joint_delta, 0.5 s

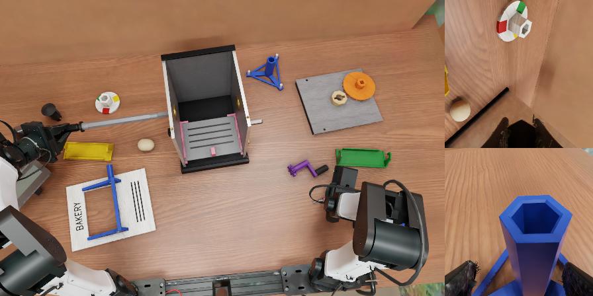R joints -20 100 19 7 63 76, 144 -465 32, -18 -89 -42, -97 22 -6, 58. L joints 33 106 76 -30 48 -61, 426 378 160, 68 -45 -58, 67 6 74, 18. Camera 54 -9 947, 34 -2 -94, -9 -100 -1

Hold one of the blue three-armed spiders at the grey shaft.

R463523481585497413501 L500500500500500500482
